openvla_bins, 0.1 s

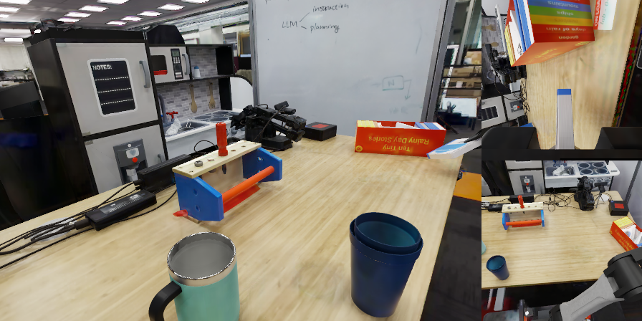R 631 -46 719, -65 31 70, 44 90 1, 17. Camera 342, -5 -93 -36

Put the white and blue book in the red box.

128 128 128 128 128 128 0
